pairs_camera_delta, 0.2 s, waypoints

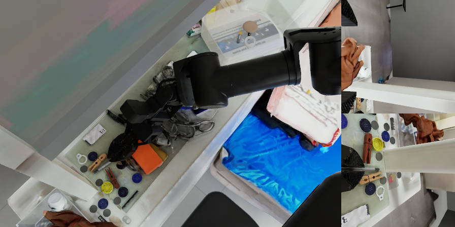R -156 120 771, -68 67 31, -59 -74 33, 5. L -197 324 514, -65 -56 52, 74 -62 27, 105. Camera 773, 0 -40 -91

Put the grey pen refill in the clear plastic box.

R: position x=+1 y=-15 z=-43 rotation rx=+0.1 ry=-0.1 rz=+0.9 grip=-5
